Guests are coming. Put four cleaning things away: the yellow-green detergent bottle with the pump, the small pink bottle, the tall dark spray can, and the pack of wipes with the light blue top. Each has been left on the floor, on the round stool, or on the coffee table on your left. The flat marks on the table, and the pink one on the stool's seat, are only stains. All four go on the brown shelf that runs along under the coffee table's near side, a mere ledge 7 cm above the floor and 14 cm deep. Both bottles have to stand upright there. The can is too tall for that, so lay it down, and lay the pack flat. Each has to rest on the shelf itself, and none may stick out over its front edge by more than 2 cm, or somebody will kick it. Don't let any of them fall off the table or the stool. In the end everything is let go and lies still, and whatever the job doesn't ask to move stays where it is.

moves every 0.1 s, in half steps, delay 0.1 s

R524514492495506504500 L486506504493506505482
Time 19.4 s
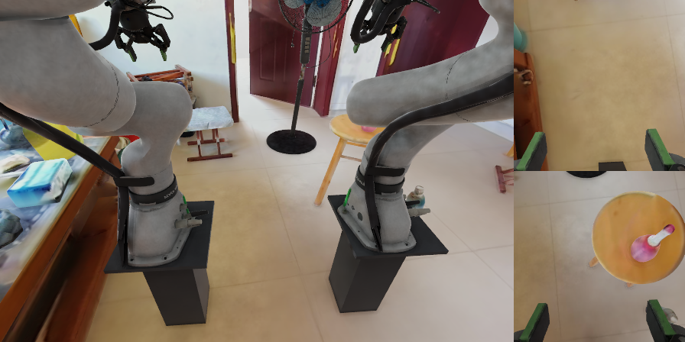C535 R593537477498587549600499506091e586494326 L414541465499590544600498506091e438491319

R551528484493514510500 L472512510486510509482
R576540477488520514500 L459518514477516513485
R570534478489518512500 L460512515479512509500
R574536476487518511500 L458510516477514510500
R576536472487518511500 L453510516476516512500
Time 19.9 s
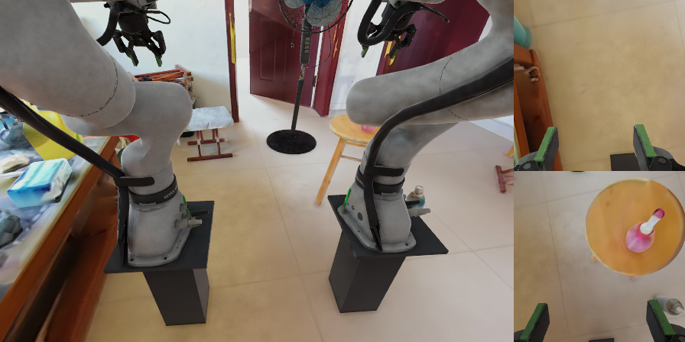C535 R601542475496589546600506498091e585493327 L410544466497592538600504500073e437487324

R587542469485520512500 L450510514472518515500
R572534475488514510500 L459506513477514510500
R575536474485514510500 L459508514476514512500
R578536473485516510500 L457508513476516512500
R588540470485518512500 L452510513472518515500
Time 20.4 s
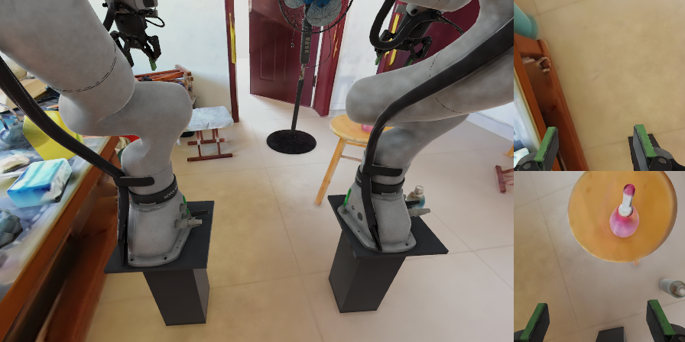C535 R614549471493591541597515484091e582490330 L403548468492596525599511489073e435479335

R575528474485514510500 L460506511477514510500
R579528474485514510500 L459506513476514512500
R582530473485516512500 L457506513476516512500
R592536472482518513500 L452508513472518515500
R577528475484514509500 L460504511477514510500
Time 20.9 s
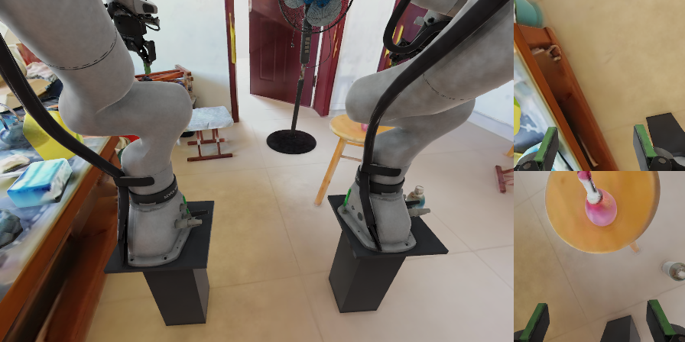C535 R627556467489593536593523470091e582485336 L397551470486598514596517478073e434473345

R581530475483514511500 L459504513476514512500
R584532474482516513500 L458506512476516512500
R593536470483518516500 L455506512472518515500
R577528475485514512500 L463504510477514510500
R577530475485514512500 L462504512476514512500
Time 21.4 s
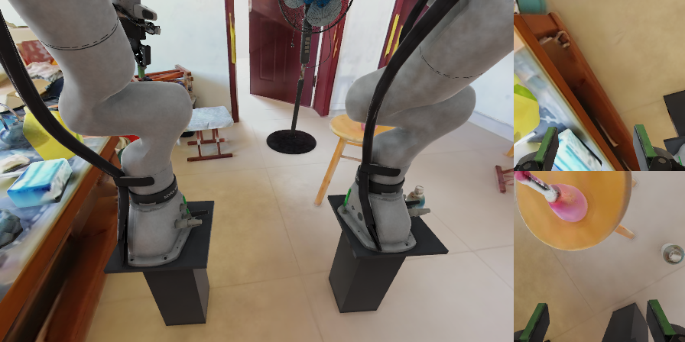C535 R640563463485594530586528457091e585479344 L390554472479598502592520467073e432469355

R578530476484516514500 L461504513475516514500
R585534472483518518500 L457504513472518515500
R571526477487514516500 L467502512477514513500
R572532479486514518500 L466502514476516512500
R571536481486516518500 L466504514475516514500
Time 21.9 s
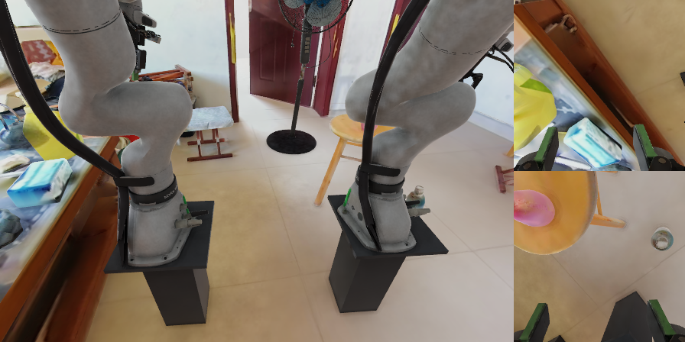C535 R653570458481595525578530445091e590473355 L384556474472596493588522457073e431467365

R578542480484518521500 L461504513472518515500
R565534484487514516500 L468502513477514513500
R566538487484514517500 L467502514476516512500
R566544487483516518500 L465502515475516514500
R571552486484520521500 L459502514472518515500
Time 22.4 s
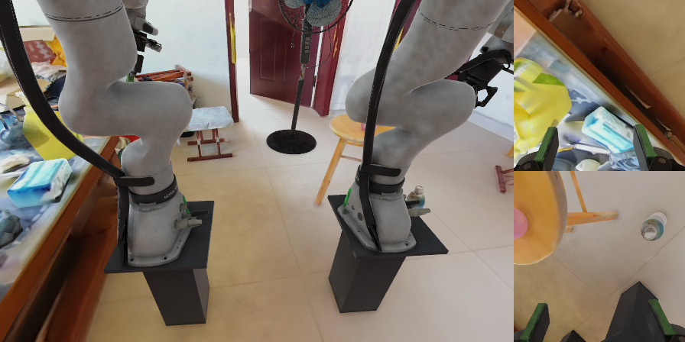C535 R664578454474594521566534433091e596469370 L378559476464592484581522446073e430466374

R561540487485514515500 L468500513476514512500
R562546485485514515500 L466502514476516512500
R561552487484516517500 L463502514473516513500
R565560484483520520500 L458504516471518516500
R555548486484512514500 L467500514477514513500
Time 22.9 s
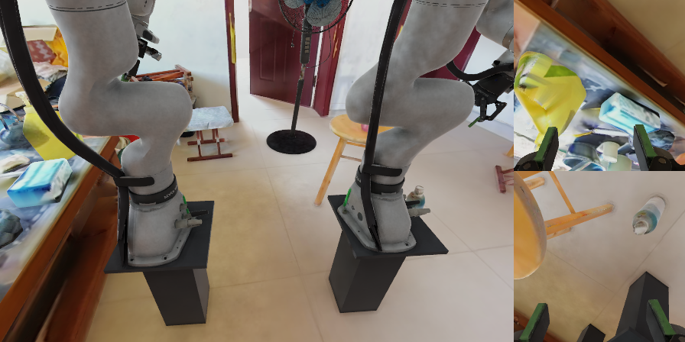C535 R672587451467592520554536424091e601469388 L373561478456587477575521437073e429467382

R557556487482512513500 L467502516476514512500
R554564488483514516500 L465502515473516513500
R557574482483520518500 L458502516471518516500
R548558482487514516500 L467500514477514513500
R545566483487514516500 L467502516476514512500
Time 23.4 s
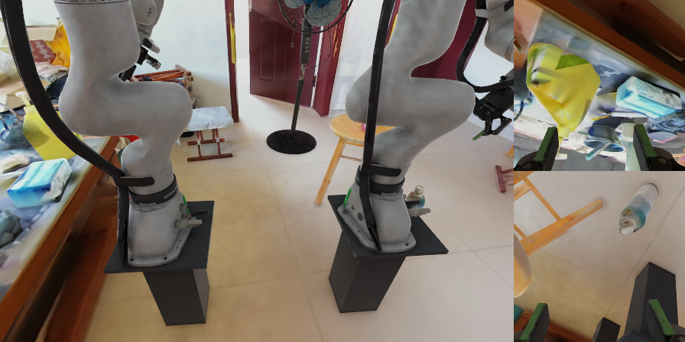C535 R680600447460590515539532414091e608475415 L366564480446578470566518427073e427468391

R541570490488516519500 L462502516473516513500
R542578493487520520500 L457502518472518515500
R535560494491516518500 L467502516477514510500
R533568493489518517500 L467504516476514512500
R530572495488520519500 L462502516475516514500
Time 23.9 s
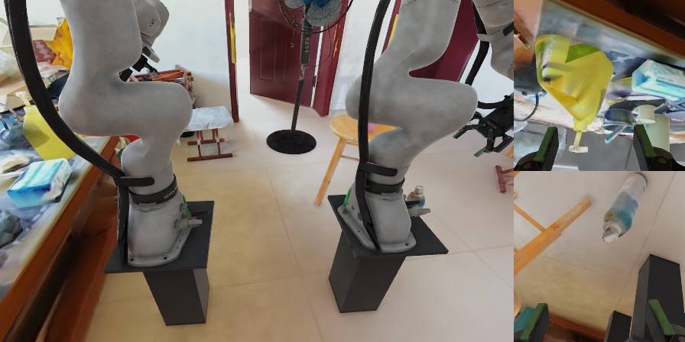C535 R685612444454588513528528408091e617486428 L360566482438571466559513420073e427469398

R529580497487524520500 L457502518472518515500
R525564500491520518500 L467500516476514512500
R522568501488522519500 L464502517476514512500
R520572501488524519500 L458504519475514514500
R519580503487526520500 L453506520472516515500
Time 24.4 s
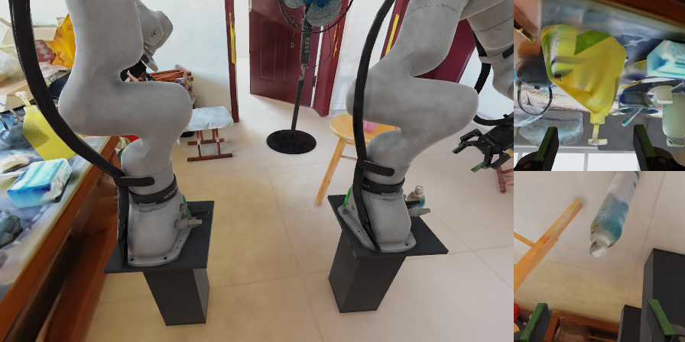C535 R688628442447584513513523403091e628499435 L353569484429561464549506413073e425472406

R516566504491520518500 L461504518476512512500
R514570503491522518500 L473500513483508507500
R514574503490524519500 L484492509489504503500
R512582504487526520500 L488486505492502503500
R512566504491522518500 L489482503495502502500
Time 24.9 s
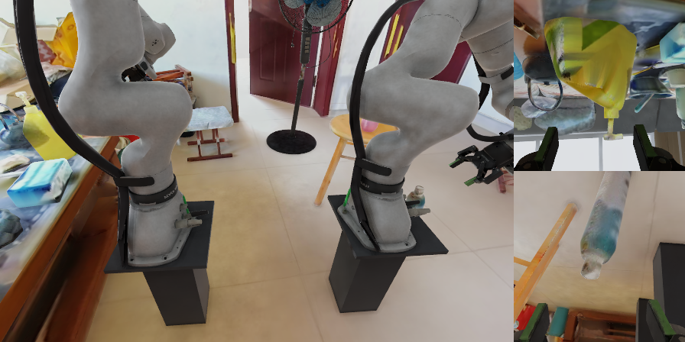C535 R689641440442580514500517401091e636510438 L349572486425555463545502411073e425474411

R512570504491522518500 L492484503495500502500
R512574507491524518500 L493486501
R512578507490524519500 L493486501
R512566507491522518500 L493488501
R511560506492520516500 L493488501
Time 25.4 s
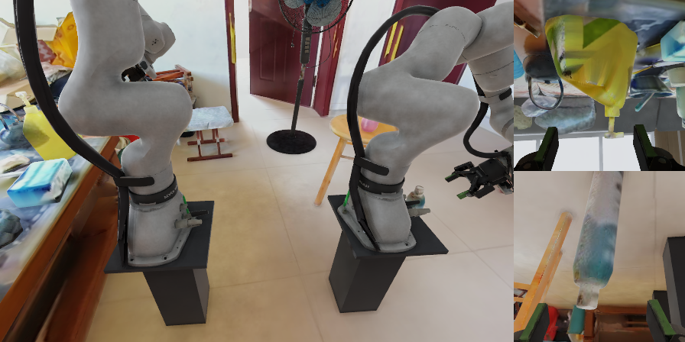C535 R688657439436575516486509401091e644524437 L349571487425554463545502411073e425474411

R512550507493518514500 L493488501
R511542510495516513500 L493488501495502502500
R512534511496514512500 L495490502
R512528511497514510500 L497494501
R511522510497512510500 L497496501
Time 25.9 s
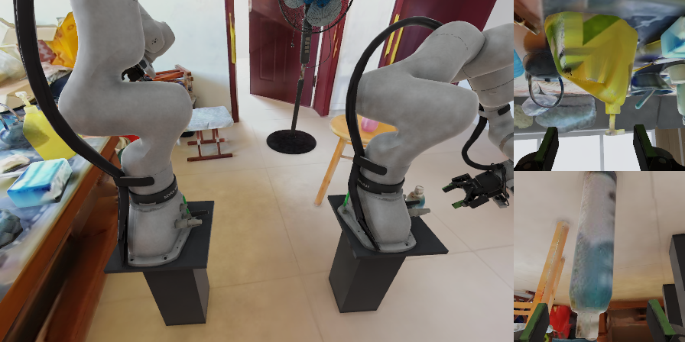C535 R689666438433573517479504402091e648533435 L349570487424554463545501410073e425474411

R510516512498512508500
R510514512498510508500
R509512514498510508500
R508512511498510508500
R508508511501510507500
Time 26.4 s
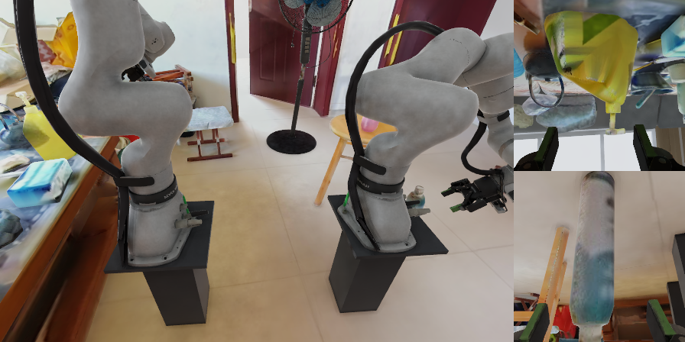C535 R689671437432571517475500403091e650538434 L348570487424553463544500410073e425474411

R508502511501508507500
R507496513502508505500
R507494513502506505500
R507492513502506505500
R507492513502506505500
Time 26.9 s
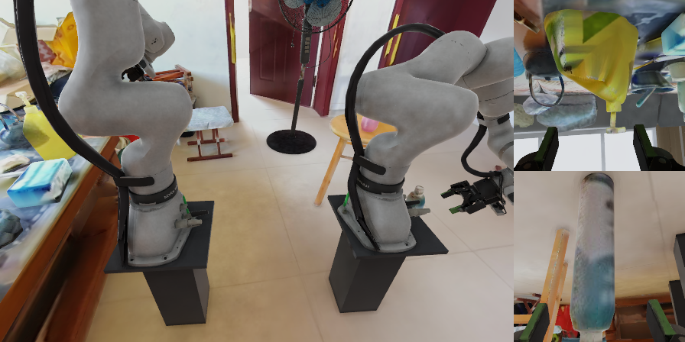C535 R689672437432571518475500403091e651540433 L348569487424553462544500410073e425474411

R505492512502506505500
R505492512503506504500
R505492512503506504500
R505492512503506504500
R505492512503506504500
R505492512503506504500
R505492512503506504500
R504492509500506504500
R503494506
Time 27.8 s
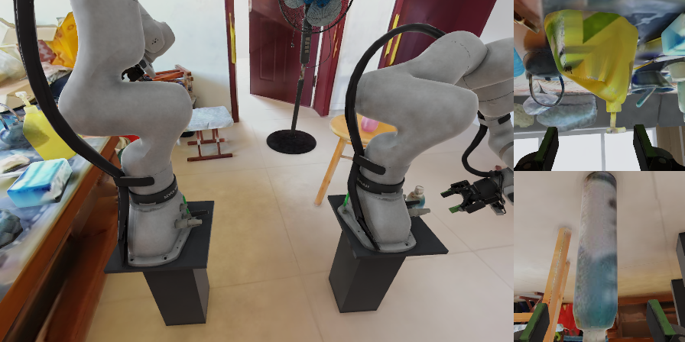C535 R689672438431570519473500404091e651540433 L348569487424553462544500410073e425474411

R503496504
hold
hold
hold
hold
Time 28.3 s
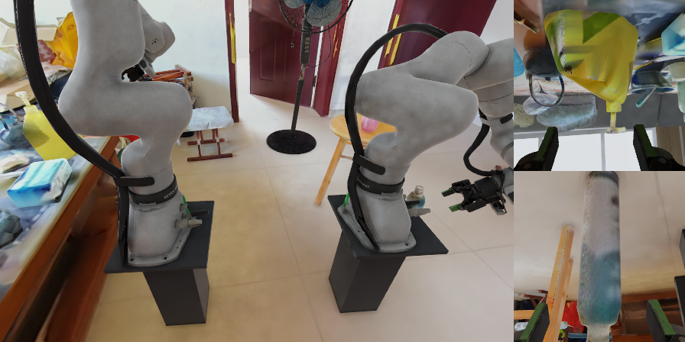C535 R690671439431569520471500404091e652540432 L348569487424553462544500410073e424474411

hold
hold
R488514501502500505500 L476504481497496505500
R475528505501500512500 L452506463494494511500
R465538506501500514500 L434510449493492514500
R460546506502500517500 L423516441492490516500
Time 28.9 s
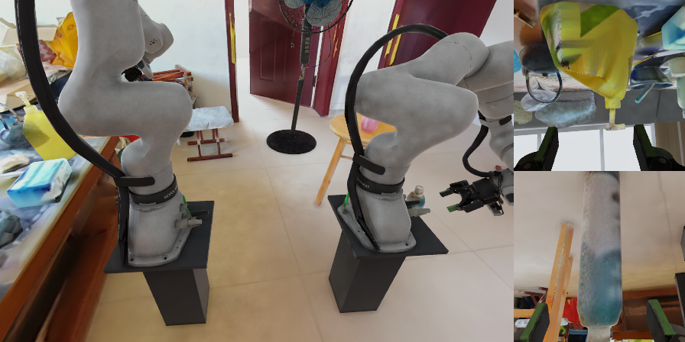C535 R687673440428566521471499404091e652543431 L343569484423549460546499411073e423474412

R460548506501498519500 L421518436491490518500
R462548507501498519500 L425518436492490519500
R465546506501498516500 L427518437492490519500
R465544506501498516500 L429518438492492519500
R468540506500498513500 L429516438492492519500
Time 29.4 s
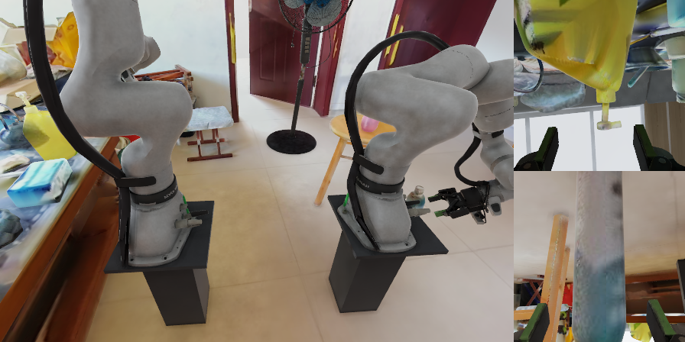C535 R678682442421557523471497404091e654552429 L328571473421537452551497414073e420477415

R468534506499498511500 L427516437494492520500
R468532506499498506500 L427516437494492520500
R468526506 L432516441494492520500
R468524506 L437518444494494515500
R470524505e499498502 L446516453495496513500
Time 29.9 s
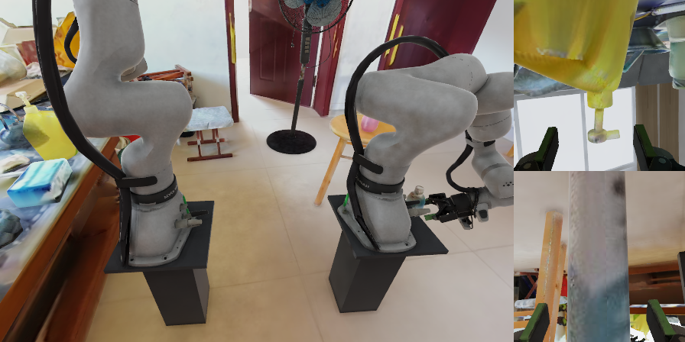C535 R672687443418552523471496404091e654558428 L315572463420526447555498416073e416479418

R473524504e499494502 L454514462498498512500
R477520501 L465512472500498509500
R478518495 L471512478501500507500
R480516491 L475512482
R480514491496498495500 L476512485
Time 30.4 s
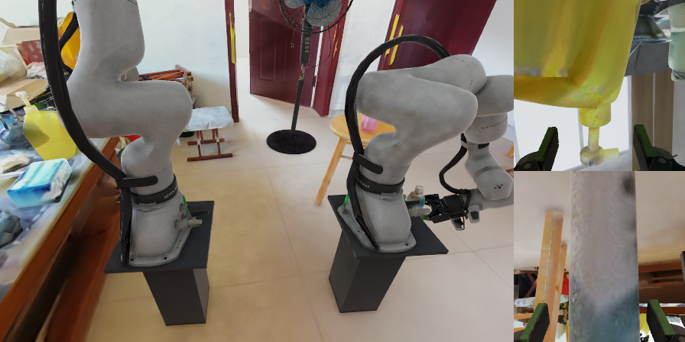C535 R668690446417551524471497404091e654559428 L307574456419519444557498418073e413481421

R481514492496498495500 L478512486503500504500
R481514492496496495500 L479514489
R481514492496496495500 L479514489
R481516492496496495500e501486503 L478514491504502502500
R485514490496496495500e502486501 L480514494
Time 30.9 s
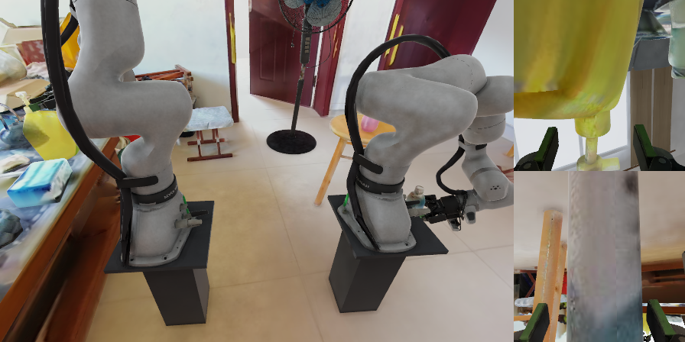C535 R666691447417550524471497404091e654559429 L304574454419517443557497418073e412482422

R488512489496496495500 L486512497506502501500
R493506487496498495500 L491512500506502501500
R496504486496498495500 L493512501506502501500
R496504486496498495500 L495512502506502501500
R495504488496498495500 L495510502505502498500
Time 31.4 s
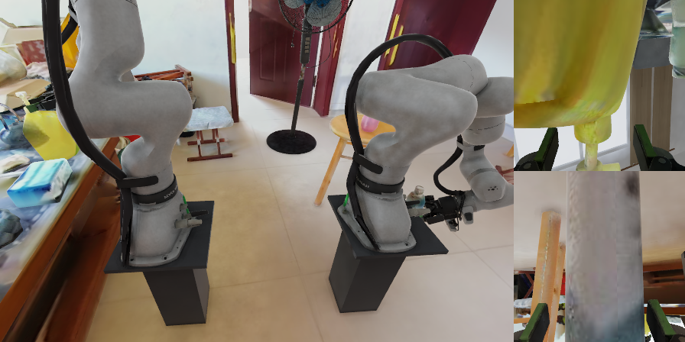C535 R665692447417550523471497404091e654559428 L303574453419516443557498418073e411483422

R495504488496498495500 L495510502505502498500
R495504488496498495500 L495510502505502498500
R494502490 L495510502505502498500
R497496494 L495510502505502498500
R499492497 L495510502
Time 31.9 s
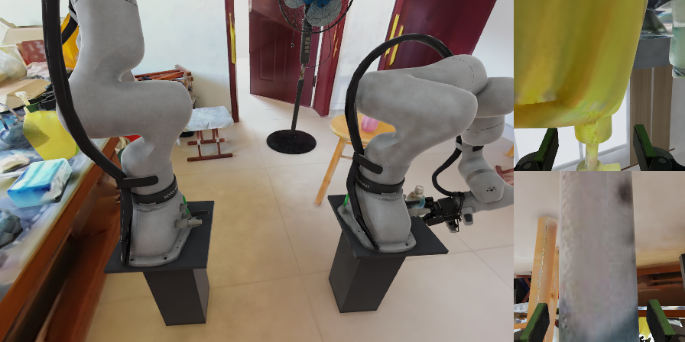C535 R664694445417552522472495404091e654559428 L303575453419516443557498418073e411483422

R500490500 L496508500
R502492501 L498506499
R501494503
R499494502
R500494500 L504500502
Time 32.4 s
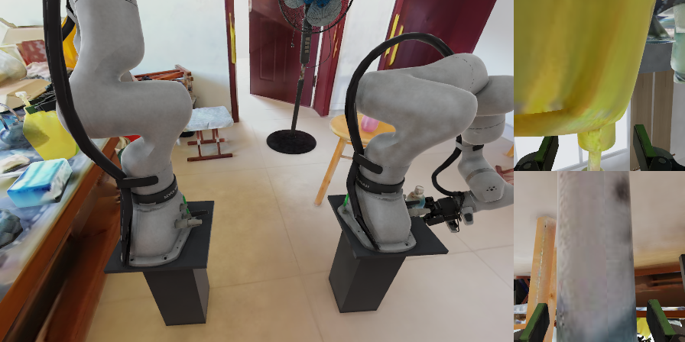C535 R664693445418552522471495404091e654558428 L302576453419518444557500418073e411483422

R500494500 L504500500
R502494501
R502496501
R502496501
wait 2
R500498500501498498460 L503500499500500500460
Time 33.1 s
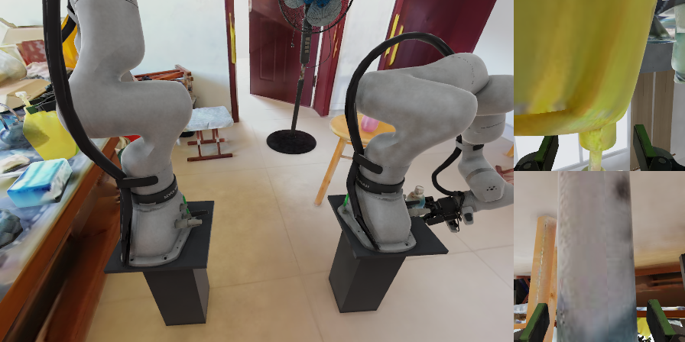C535 R664693445418552522471495404091e654558429 L302576454419518444557500418073e411483422

R500498500501498498460 L503500499500500500460
R500498500501498498460 L503500499500500500460
R500498500500498500460 L502500496500500500460
R498498499500498500460 L502500496500500500460
R498500499500500500460 L502500496500500500464
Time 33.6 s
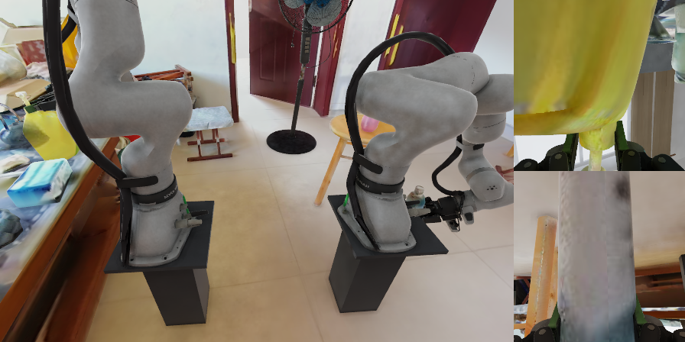C535 R664693445418553522471495404055e654557429 L302576454419518444557500418032e411483422

R498500499500500500460 L501498498500500500474
R498500499500500500460 L501498498500500500474
R498500499500500500460 L501498498500500500475
R498500499500500500460
hold
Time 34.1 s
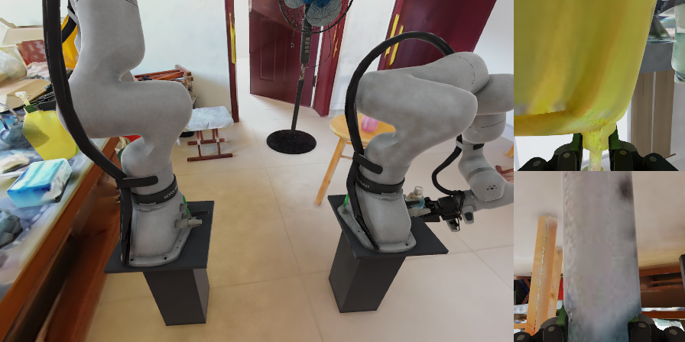C535 R664693445418553522471495404049e654556429 L302576454419518444557500418026e412483422

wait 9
R500474500 L503478499
R500448500 L505458498
R491414500 L509436500
R482384504 L512416502
R475384505 L514410503
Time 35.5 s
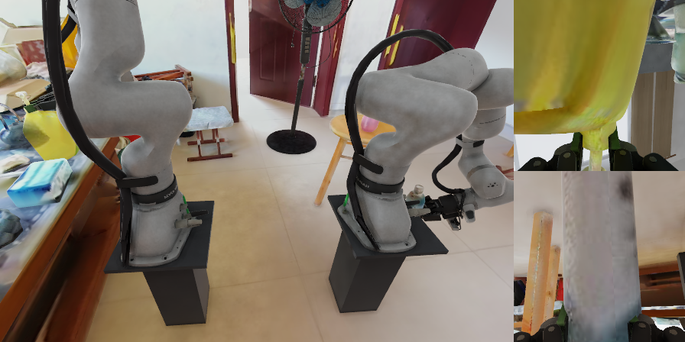C535 R663687444418553520472494404049e653551431 L303575453419518445556499417025e412482421

R472396506 L513410505
R471416503 L514414503
R475436500 L512422502
R480452499 L512428502497496505490
R489462499 L512430502497496505490
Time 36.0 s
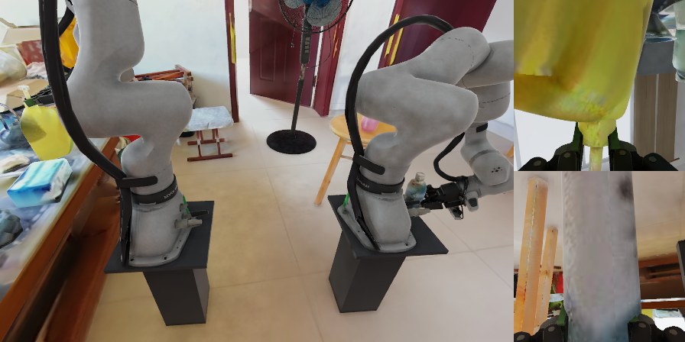C535 R658674445418553521472494404049e650538434 L305570454418520446555500416025e414479417

R494466499 L510430503497496505490
R497468501 L510430503497496505490
R499466502 L508428502497494505490
R500468504 L508428502494494506490
R503472504 L506430501494494506490
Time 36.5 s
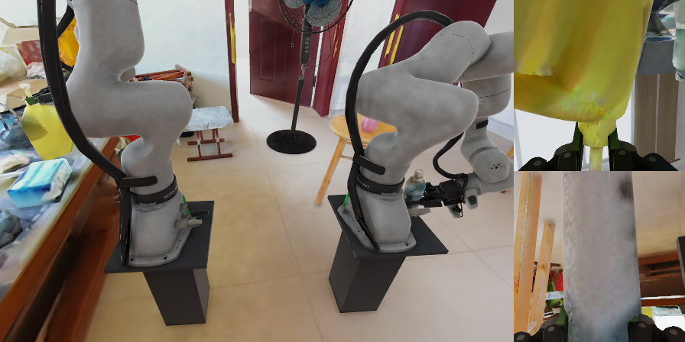C535 R656670444418552521471494404049e649533435 L307569454418520447555500416025e415478416

R504478505 L505434503496494507490
R507482504 L504436502497496505490
R510486503 L504438502497496505490
R510486503 L504438502497496505490
R510488503 L501438503497496505490
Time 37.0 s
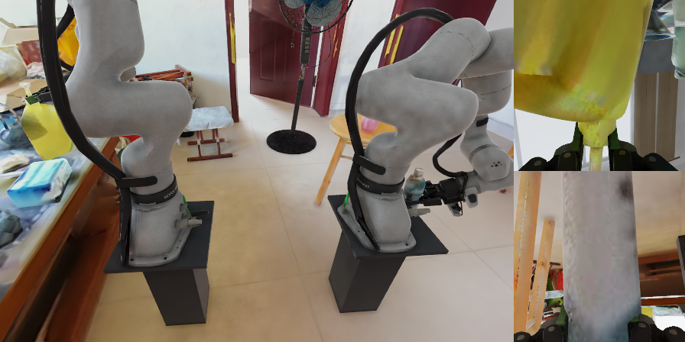C535 R655669444418553521471494404049e648532435 L307569454418520446555499416025e415478416

R508490502 L501438503497496505490
R507490504 L501438503497496505490
R508492502 L501438503497496505490
R508492502 L500438504497496505490
R508492502 L500438504497496505490
R508492502 L500442504497496505490
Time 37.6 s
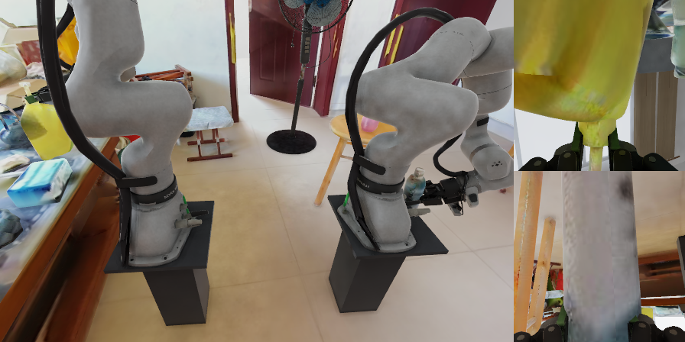C535 R656669444418553522471494404049e648531435 L307567454418520446555499416025e415477415

R508492502 L500450504497496505490
R505492503 L500456504497496505490
R504494502 L500460504497496505490
R502496501 L500460504497496505490
L500460504497496505490
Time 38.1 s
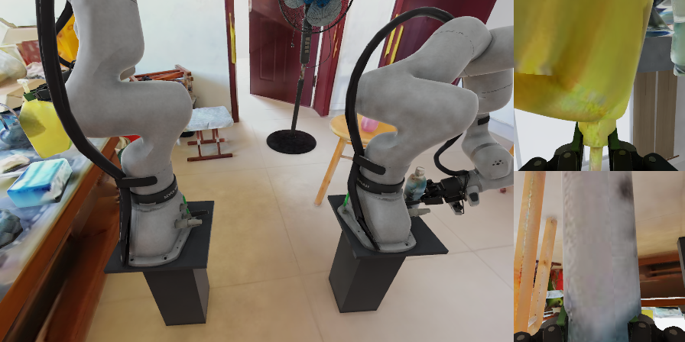C535 R657668445418553522471495404049e648531435 L307566454418520446555499417025e416477414

L500460504497496505490
L500460504497496505490
L498464508
L498474508
L496486507
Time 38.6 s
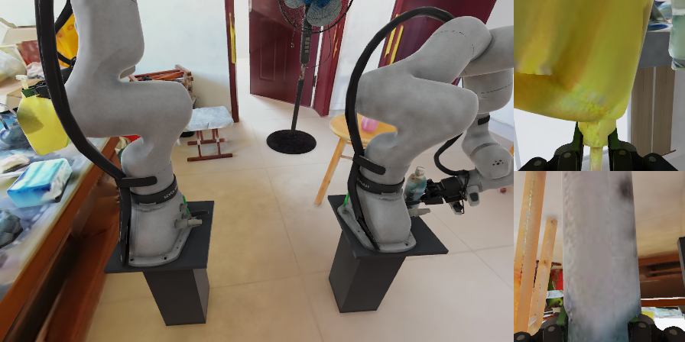C535 R657668445418553522471495404049e648531435 L307561454419517445556500417025e416476413

L498496504
hold
hold
hold
hold
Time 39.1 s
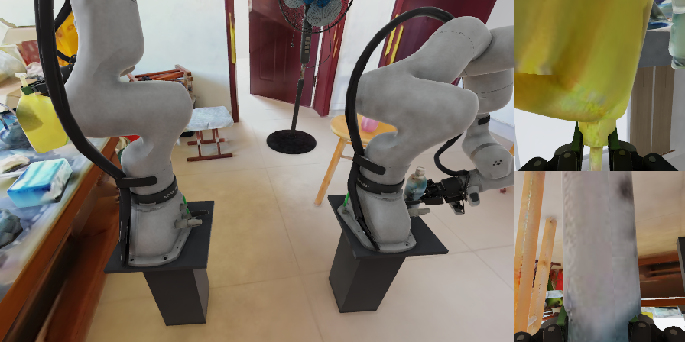C535 R657668445418553522472495404049e648530435 L307561454419517444556500417025e416476413

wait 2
R471490503501498498490 L526500507
R444482504501496498490 L554502513
R418474504500494496490 L579502517
R430480504499496493490 L569502514
R423478505498496490490 L575502508
R420478505499496488490 L579500501
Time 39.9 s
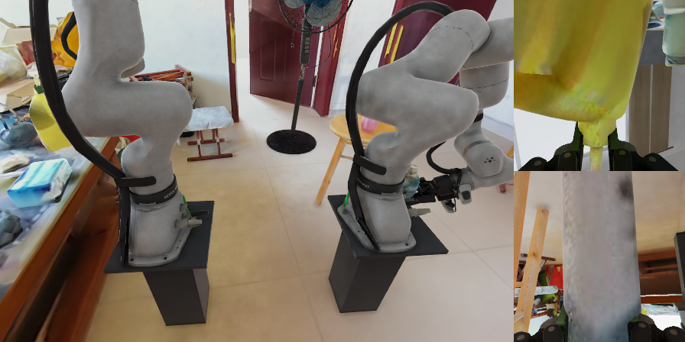C535 R646665445417552519475496403049e644524437 L318561458419517444557498418025e419476414

R412476508499498488490 L586498496
R433480507499500488490 L569498494505500503490
R431478506498500487490 L573500495505502503490
R429478506498500487490 L577500495507502504490
R419476507499500486490 L586500496505500503490
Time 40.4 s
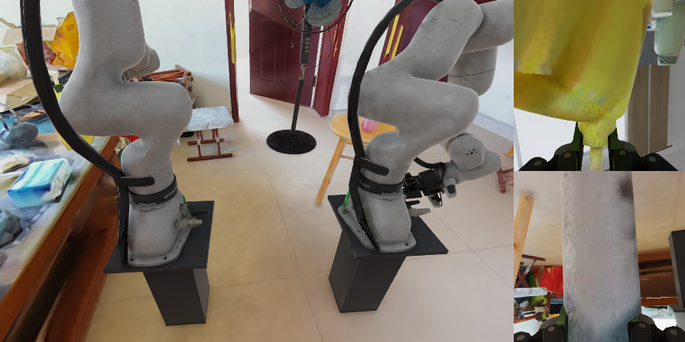C535 R632661446417554516478497402049e638516440 L330561460419517444557498418025e422475413

R436482505499500488490 L569500494505502503490
R434480506499500488490 L572498497504502505490
R432480505500500487490 L574498496504502505490
R422478506500500487490 L583498497504500505490
R441482505500502487490 L566500494504500505490
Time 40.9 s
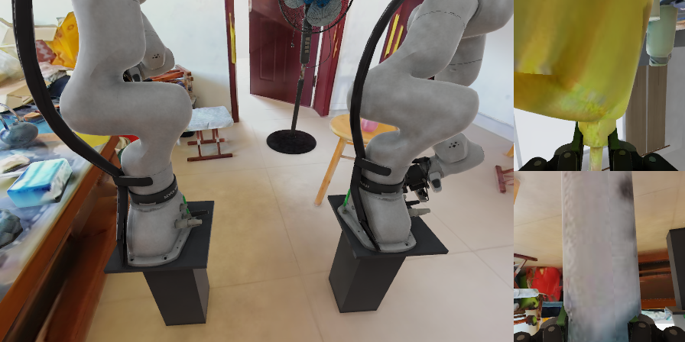C535 R616657447418556514482498402049e629507441 L346561462419518444557498418025e426474412

R436480505499500486490e453446491 L568504495504502505490
R435478507499500486490 L570508496504500505490
R426476506499500486490 L580512495504500505490
R443480506499502488490 L564510495504500505490
R439480504500502487490 L558526492503500506490
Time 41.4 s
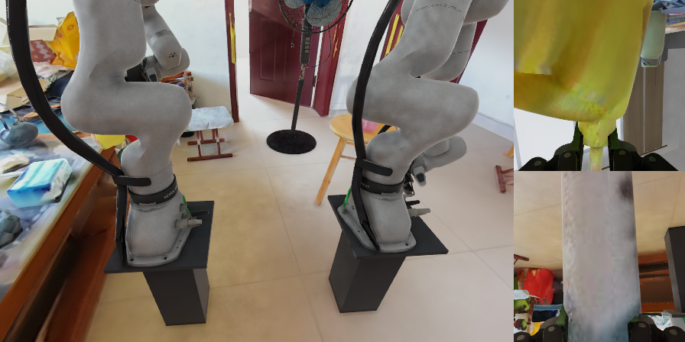C535 R601652447419558511485498401049e622499440 L361562464419519444557498418025e430474412

R436482505500502487490 L553542490505500507490
R427480505501500485490 L555558486505500507490
R444484504500500487490 L542552488503500508490
R439486504500498487490 L530564486503500508490
R435488507502498488490 L519576485503498508490
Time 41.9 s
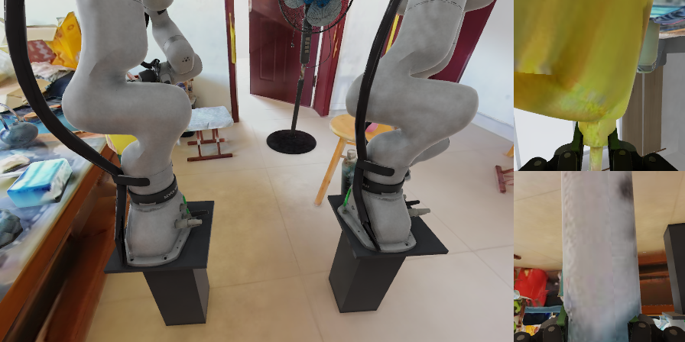C535 R588649448421560510488500401049e614493439 L371569464419519445556499417025e432476415

R426488506505498487490 L513588480503498506490
R444492504502498488490 L507576483503498506490
R442496503505496487490 L503582481503500506490
R438498506507494488490 L502586479503500506490
R426500506509494487490 L501596476504500505490
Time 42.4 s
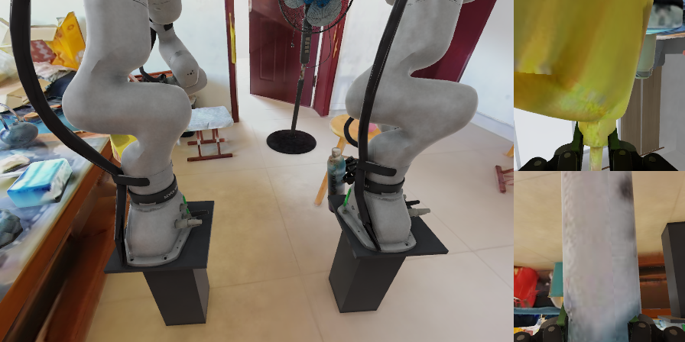C535 R573647449422562508492504400049e607489439 L373582462419518444556499417025e433480423

R444502504506496489490 L501578478504498505490
R440504502507494488490 L500582475504498505490
R437508503510492489490 L501586473504498505490
R426510506513490489490 L499594472504498505490
R444510504510492489490 L498578474504496505490
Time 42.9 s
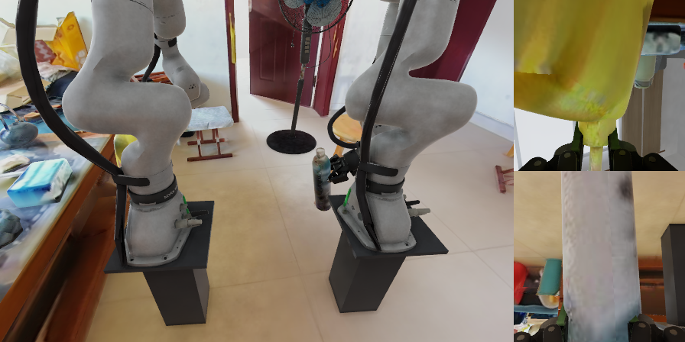C535 R558646449423563507499510401049e600488440 L373596461418518446555500417025e433486430

R440516502510490489490 L499582472504496505490
R437520503513488489490 L499586472504496505490
R426526504515486490490 L497594471504494505490
R443526501510490489490 L496576473504494505490
R437532499512488490490 L495580470503494506490
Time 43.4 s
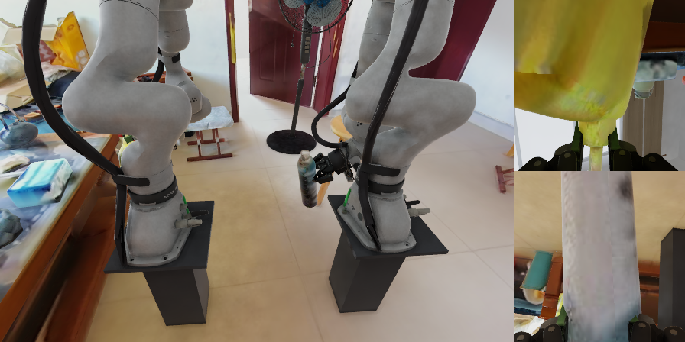C535 R546646450423564506508519402049e593488442 L374609459418519446555500416025e433492437

R434540501514486491490 L496586469503494506490
R423546505518484491490 L496596464504494505490
R438546506511488492490 L495578466504494505490
R434548506511486492490 L491582461503494506490
R431550506514486491490 L487584459503494506490
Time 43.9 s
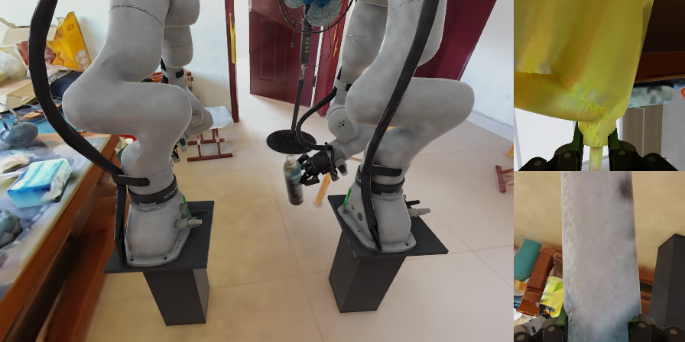C535 R531649449423564504519530407049e585490445 L375624458418519446555500416025e434503445

R419552507516484491490 L487592457503494506490
R436548505512488490490 L485574460503494506490
R431550502512486490490 L476576456503494506490
R427552505514486491490 L469578452503494506490
R423554505516484491490 L464580449503494506490
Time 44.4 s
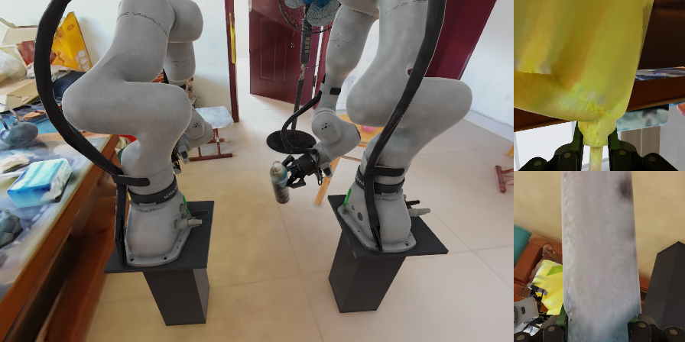C535 R517652450423564504529540413049e578495449 L375638455418519446555501417025e433512451

R435550504512488490490 L464568452503496508490
R459544501505492491490 L463562451501496507490
R482538500500498491490 L463554454501498507490
R499534502498502490490 L465546454502498505490
R507532504497504492490 L467538455503498506490
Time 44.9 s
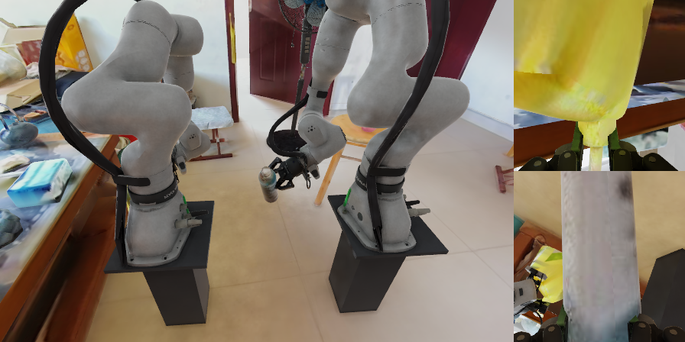C535 R508654450423564502536545418049e572498451 L371648452419519445556500417025e432521454

R505530503497504492490 L471532456503498506490
R505528503497504492490 L473526456503498506490
R505528503497504492490 L476522456502498505490
R506528501497506492490 L476520456502496505490
R506528501497506492490 L477520454502496505490
